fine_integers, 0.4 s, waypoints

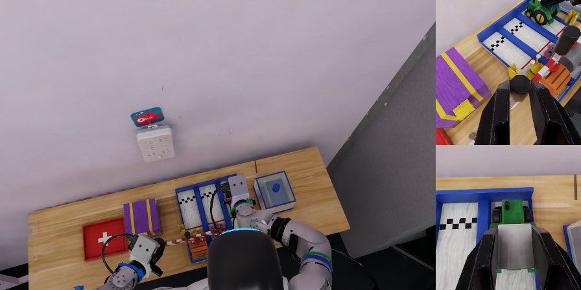R 345 -23 70, 72 16 -68, 20 -98 -1, 27. L 178 190 161, 69 -45 -57, -54 -84 -1, 16. Camera -32 31 1159, 44 -1 -90, -5 -100 -1
34481,-2256,7036,-27835,-2765,-12113,2708,17760,18958,16082,24658,-7330,12979,1591

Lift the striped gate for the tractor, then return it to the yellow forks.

29937,-3034,5536,-28039,-2861,-11709,0,17816,18922,16097,24704,-7304,12944,0
